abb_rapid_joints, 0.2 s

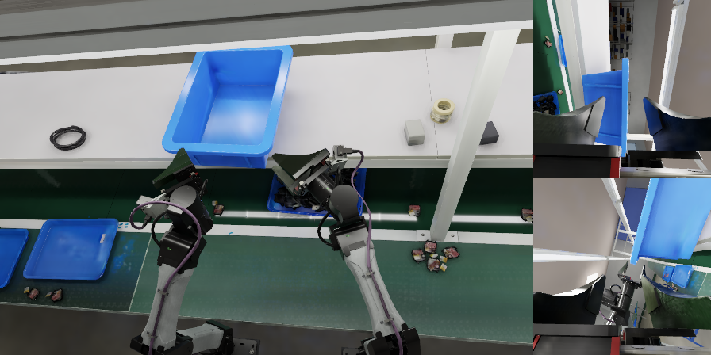R joints 22 75 83 12 -24 97, 322 6 545, 65 69 32, 24 21 -95, 72. L joints -17 69 100 -32 -52 -90, 328 244 537, 82 57 -1, 2 0 100, 76. Camera -248 -185 1340, 54 22 -81, 12 -98 -18
T_ROB_R: MoveAbsJ [21.6,74.7,82.8,12.5,-23.6,96.6], vmax, fine, tool0;
T_ROB_R: g_MoveTo 72.1;
T_ROB_L: MoveAbsJ [-17.1,68.6,99.8,-32.2,-51.9,-90.2], vmax, fine, tool0;
T_ROB_L: g_MoveTo 75.7;

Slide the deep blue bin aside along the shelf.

T_ROB_R: MoveAbsJ [22.4,77.0,84.0,11.9,-22.4,97.6], vmax, fine, tool0;
T_ROB_R: g_MoveTo 71.4;
T_ROB_L: MoveAbsJ [-16.0,69.1,100.2,-32.1,-50.7,-90.2], vmax, fine, tool0;
T_ROB_L: g_MoveTo 68.8;
